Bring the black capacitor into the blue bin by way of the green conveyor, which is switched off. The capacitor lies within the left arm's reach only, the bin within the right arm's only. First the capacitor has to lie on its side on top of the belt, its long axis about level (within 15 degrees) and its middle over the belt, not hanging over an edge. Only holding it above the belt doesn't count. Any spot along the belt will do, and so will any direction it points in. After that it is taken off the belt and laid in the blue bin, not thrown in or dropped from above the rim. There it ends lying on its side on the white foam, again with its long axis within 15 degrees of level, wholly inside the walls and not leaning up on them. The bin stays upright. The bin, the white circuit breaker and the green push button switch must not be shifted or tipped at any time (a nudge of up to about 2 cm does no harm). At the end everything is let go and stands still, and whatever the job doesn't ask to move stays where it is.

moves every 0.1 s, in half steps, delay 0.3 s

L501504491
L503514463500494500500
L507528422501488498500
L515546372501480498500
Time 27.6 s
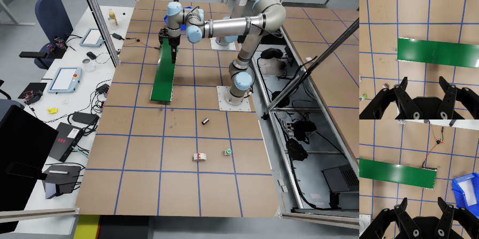C562 R494669584494600501489499599087 L494684465497600494496505600088

L529564326501472498500
L549582286503466499500
L577596257503460499500
L567578306503468499500
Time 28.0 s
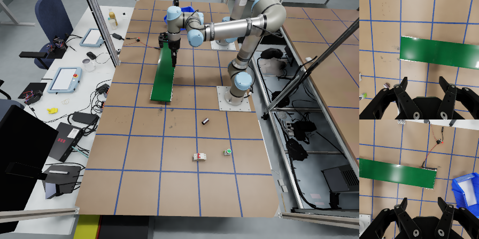C562 R494669584494600501489499599087 L495687457498600495492505600088

L592586299503464499500
L614594297503460499500
L598576339503468499500
L622588332503462499500
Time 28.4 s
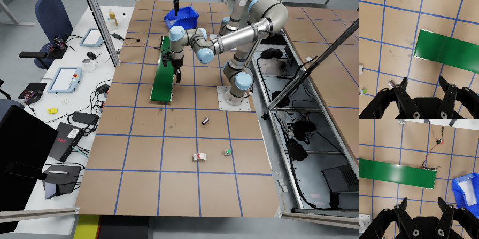C562 R494669584494600501489499599087 L501698431500600496477504597088

L646596336504460501500
L671606336504456501500
L641584376504464501500
L648586390502464501500
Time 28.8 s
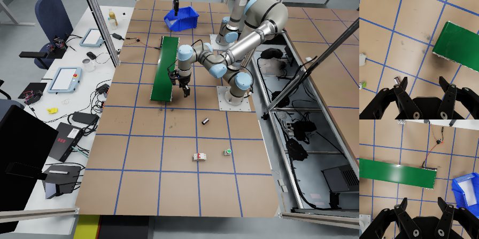C562 R494669584494600501489499599087 L514708410501600497463503593088

L650584409502464501500
L652584420502464501500
L646580435503466502500
L625568452503470502500
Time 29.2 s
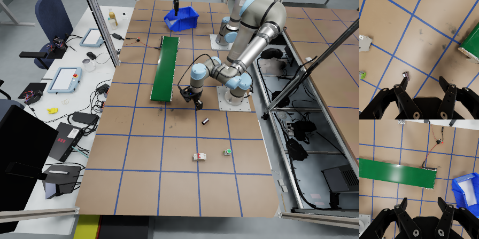C562 R494669584494600501489499599087 L532719393501600499448502586088

L594550469502478501500
L561532481502486501500
L536518490500492500500
L518510495
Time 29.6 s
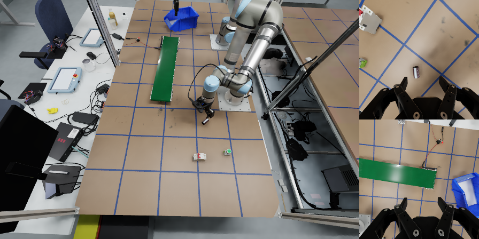C562 R494669584494600501489499599087 L549729384500600500437500578088

L509504497
L504502498
hold
hold
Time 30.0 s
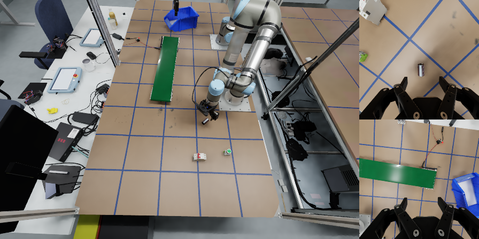C562 R494669584494600501489499599087 L555732383500600500433500575088

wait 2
L499512497
L499546494
L499588494500498500500
L502622497
L505636503500496500500
L507618507
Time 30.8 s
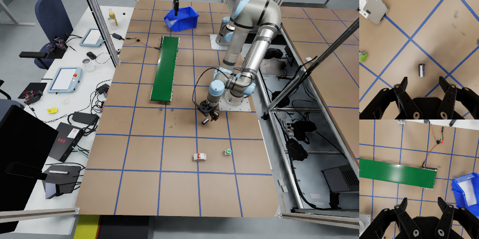C562 R494669584494600501489499599087 L555734382500600500433500574088

L506584509
L504552508
L504528505
L502514504
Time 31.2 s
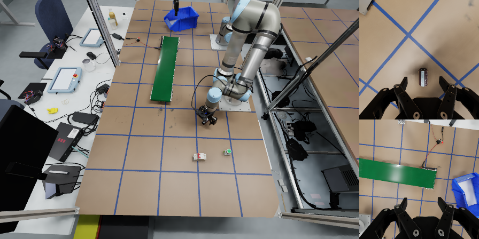C562 R494669584494600501489499599087 L556748382500600500432500574088

L501506503
L501504503
hold
hold
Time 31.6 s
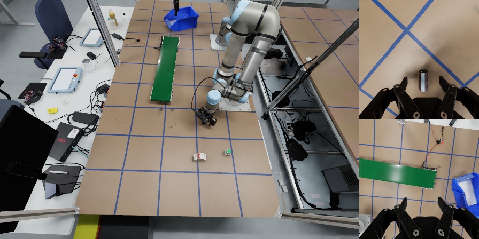C562 R494669584494600501489499599087 L556753382500600500432500573088

hold
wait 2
L498498499500500500460
L500498500500500500460
L500498500500500500460
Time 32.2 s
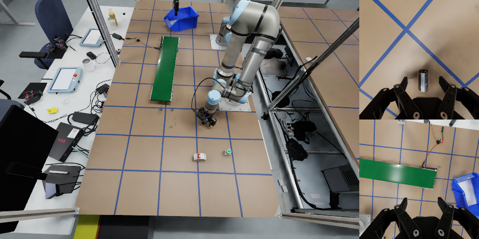C562 R494669584494600501489499599087 L556753383500600500432500573088

hold
L499498497500500500460
L499498497500500500460
L499498497500500500460
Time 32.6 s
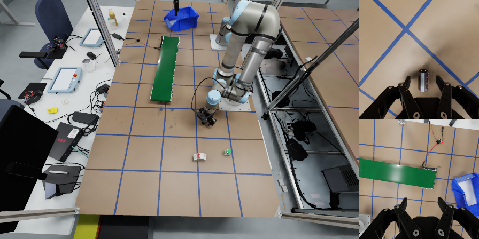C562 R494669584494600501489499599087 L556754383500600500432500573066

L500498500500500500460
L500468500500500500463
L500436500500500500469
L500396500500500500470
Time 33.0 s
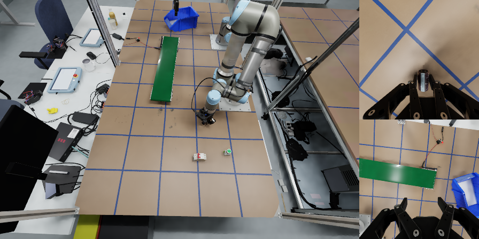C562 R494669584494600501489499599087 L556753383500600500432500573034

L500366500500500500470
L491356516
L484356535
L476378549
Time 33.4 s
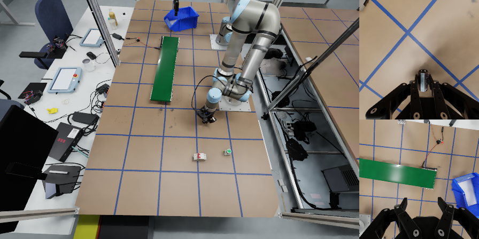C562 R494669584494600501489499599087 L556747383500600500432500573031

L470402557
L477434547
L485460533
L491480520
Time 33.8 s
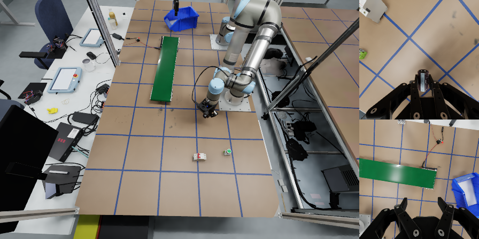C562 R494669584494600501489499599087 L554730385500600500432500573031

L495490511
L497496505
hold
hold
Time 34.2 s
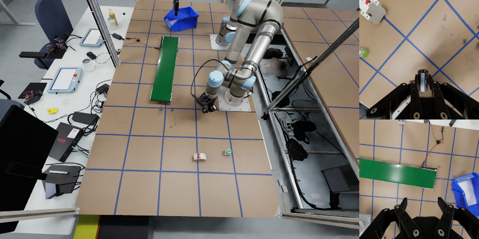C562 R494669584494600501489499599087 L552724390500600500432500573031

hold
hold
hold
hold
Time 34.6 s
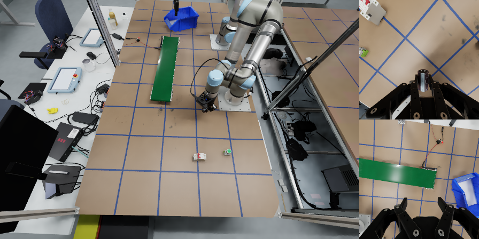C562 R494669584494600501489499599087 L552723390500600500432500573031

hold
L496500499
L479496505500504500490
L453488512500510500490
L418478521500518500490
L380470537500524500490
L344466558500532500490
L312466587500538500490
L286468622500544500490
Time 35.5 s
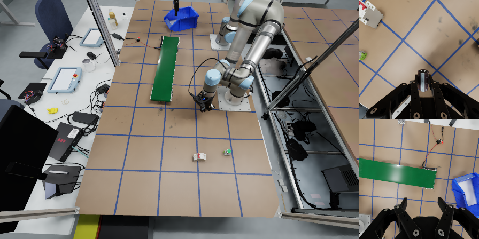C562 R494669584494600501489499599087 L547722391500600500434500575031

L328476606500534500490
L318482639500538500490
L309488677500540500490
L347492650500532500490
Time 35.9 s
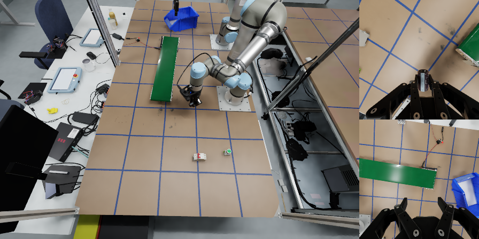C562 R494669584494600501489499599087 L526718400500600500446500584031

L334496697500536500490
L332504742500540500490
L370504704500532500490
L371512749500538500490
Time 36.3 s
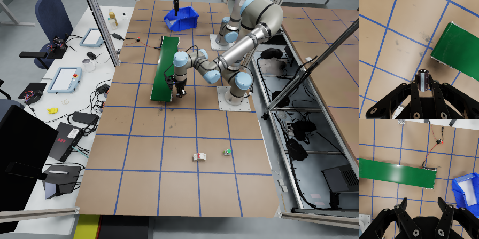C562 R494669584494600501489499599087 L504717417500600500460500592031

L412510689500528500490
L414518736500532500490
L423526779500536500490
L442522734500528500490
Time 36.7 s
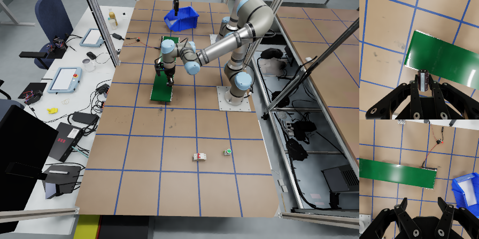C562 R494669584494600501489499599087 L487717443500600500474500597031

L456528766500532500490
L477522697500522500490
L487526724500524500490
L501530736500526500490
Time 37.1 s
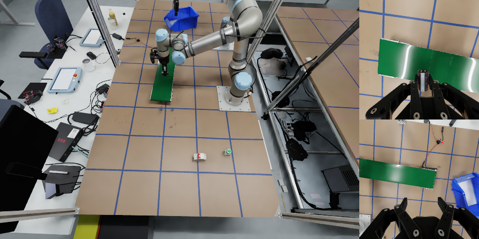C562 R494669584494600501489499599087 L477720471500600500487500599031

L511532743500526500490
L519532724500524500490
L521526674500518500490
L519516617500512500490
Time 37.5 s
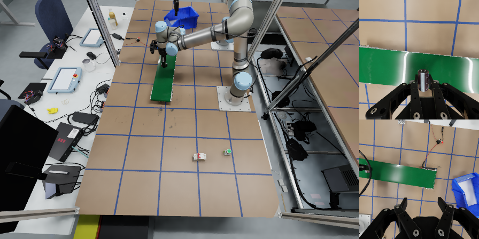C562 R494669584494600501489499599087 L474723498500600500497500600031

L513510569500508500490
L508504537
L504502519
L503500509
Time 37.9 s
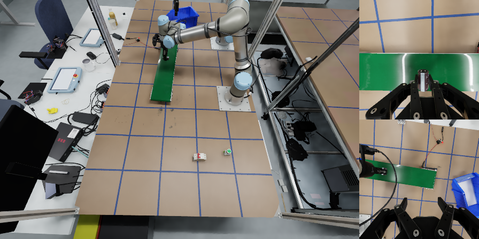C562 R494669584494600501489499599087 L476726520500600500506500600031

L501500506
L502500504
hold
hold
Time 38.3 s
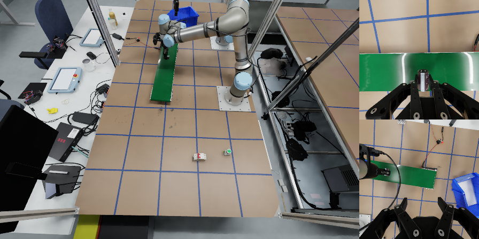C562 R494669584494600501489499599087 L477727523500600500507500600031

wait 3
L498516499
L498546499
L498562499
L501556498
L501542498
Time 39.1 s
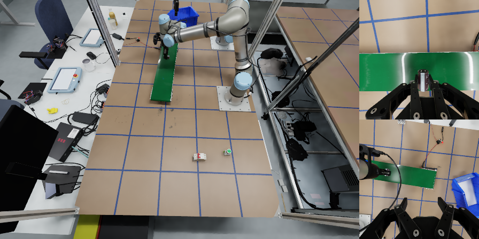C562 R494669584494600501489499599087 L477727524500600500507500600031

L501524498
L501514498
L499508497
L499504497
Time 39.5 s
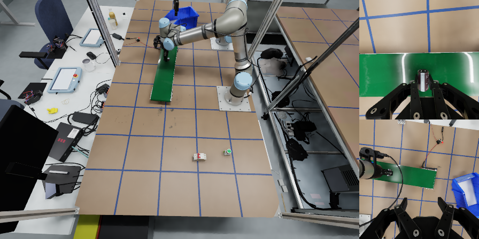C562 R494669584494600501489499599087 L477733524500600500507500600031

hold
hold
hold
hold
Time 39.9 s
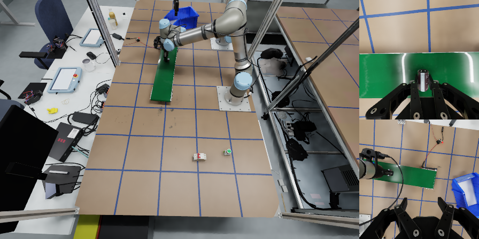C562 R494669584494600501489499599087 L477734524500600500507500600031

L500500500500500500524
L499498502500500500524
L499462502500500500524
L499426502500500500524
L501382481500500500520
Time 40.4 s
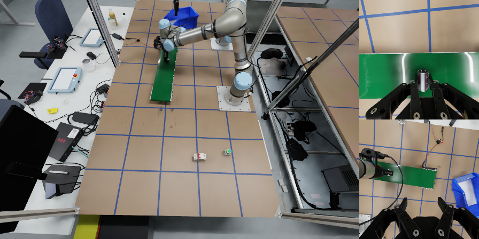C562 R494669584494600501489499599087 L477735523500600500507500600031

L500348461
L505346421
L508352389
L508390404
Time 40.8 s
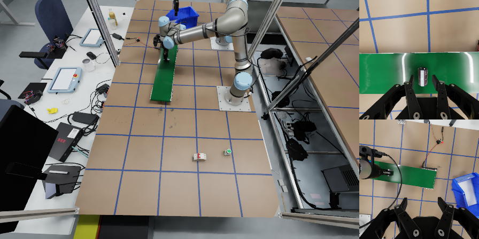C562 R494669584494600501489499599087 L477728523500600500507500600055

L512400387
L514404376
L518398360
L517390347
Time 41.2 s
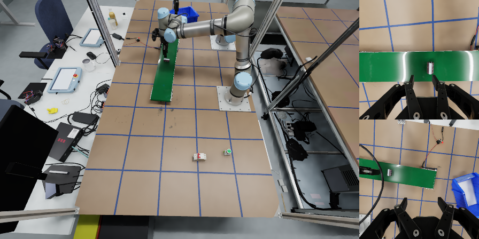C562 R494669584494600501489499599087 L478711512500600500507500600055

L516414380
L517412376
L518410372
L516410370
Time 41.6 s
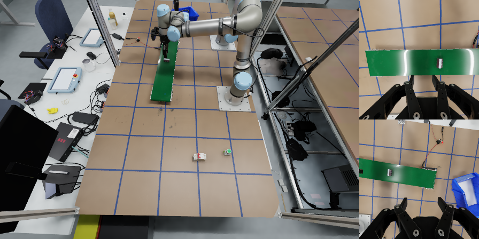C562 R494669584494600501489499599087 L479700496500600500507500600055

L516408370
L512430404
L508450435
L505470465
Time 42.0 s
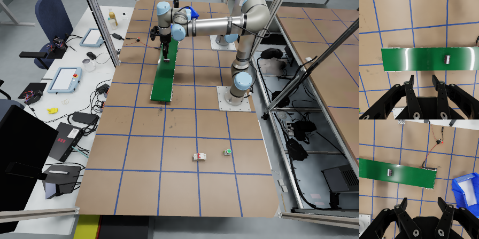C562 R494669584494600501489499599087 L481689481500600500507500600055

L502484482
L501490491
L502494497
L501494498
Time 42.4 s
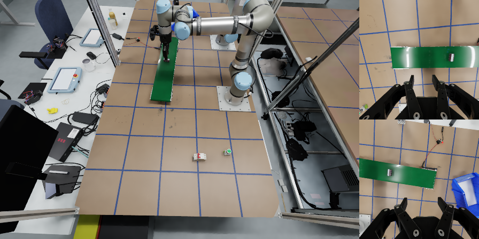C562 R494669584494600501489499599087 L482683472500600500507500600055

hold
hold
hold
hold
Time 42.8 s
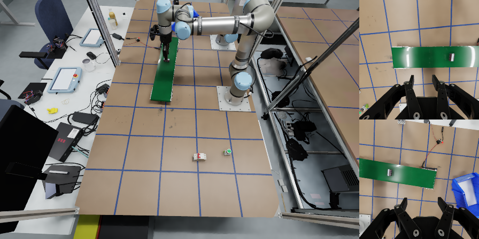C562 R494669584494600501489499599087 L482682471500600500507500600055

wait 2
R490512486
R461544447498504499500
R427592387498510496500
R399650317496516495500
R416634336498514496500
R417678288497516493500
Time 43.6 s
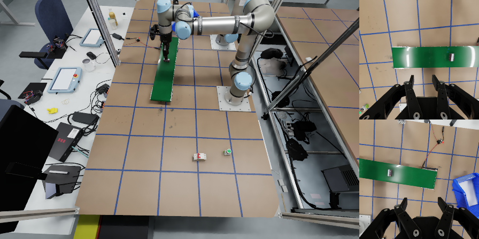C562 R493671582494600501490499599087 L482682471500600500507500600055

R444636338499512494500
R453676296499516494500
R469636343499512497500
R481670312501514496500
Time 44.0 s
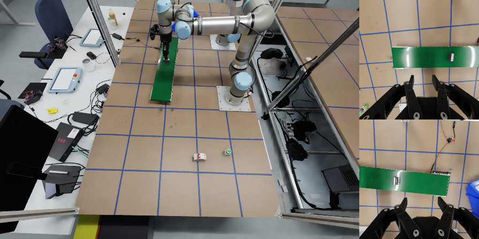C562 R482687562497600500496500600087 L482682471500600500507500600055

R493678309501514496500
R500644347501510496500
R506620374499508497500
R506578420
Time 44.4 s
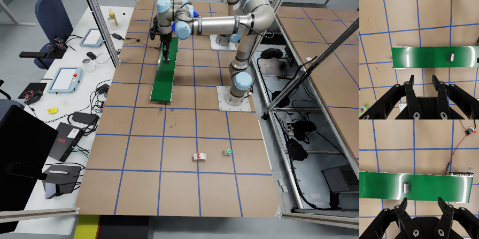C562 R477706541499600500502500600087 L482682471500600500507500600055

R505546450
R502526472
R500512486
R500506493
